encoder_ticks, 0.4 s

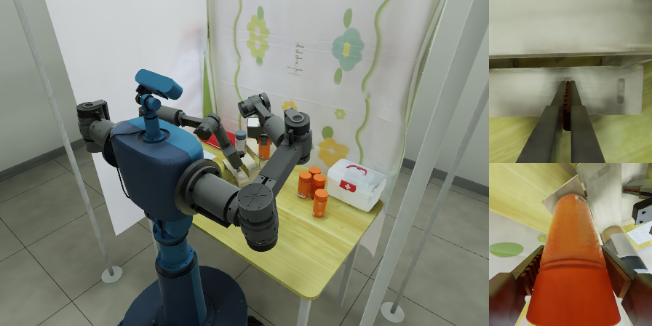R joints 12 99 -53 -94 -69 30, 521 -18 199, 42 28 -87, -57 82 -1, 49. L joints 4 88 -78 -70 76 -52, 445 69 55, 32 -15 -94, -44 -90 -1, 0. Camera -492 -752 940, 63 53 -56, 64 -77 0
2186,3175,1442,974,1259,2390,49,2090,3045,1166,1250,2917,1461,0

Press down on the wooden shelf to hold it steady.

2183,3174,1439,970,1261,2393,68,2090,3045,1166,1250,2917,1461,0
